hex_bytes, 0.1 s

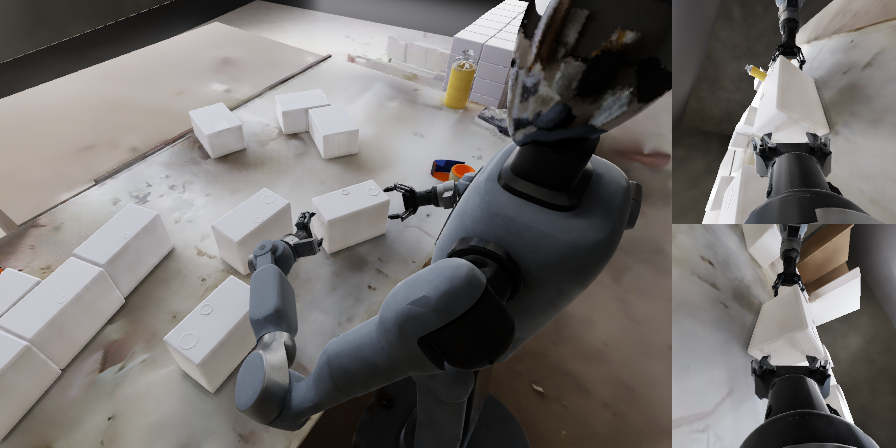R 154 868 939, -92 36 16, -24 -84 48, 82. L -47 866 837, 35 43 83, 27 80 -53, 81. Camera 948, 1 72 70, 100 -1 0

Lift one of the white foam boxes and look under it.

7FF80A7F980080080033E8017FE7F9800800800335
